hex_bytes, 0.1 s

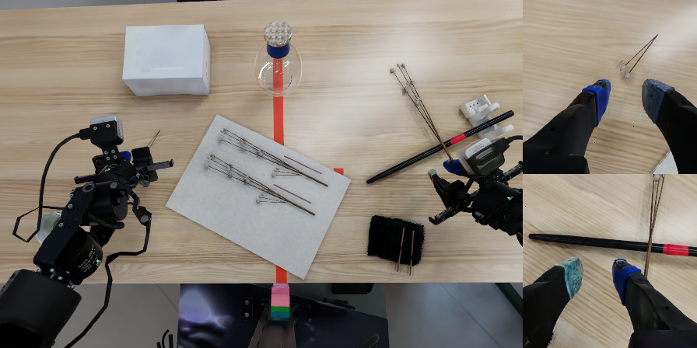R 271 624 134, -35 73 59, 86 -1 51, 23. L -273 653 177, -10 81 58, 99 0 17, 27. Camera 701, -5 98 20, 100 6 0

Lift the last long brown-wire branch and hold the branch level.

7E08A57EC7C882784CBDD800800800800800800B17
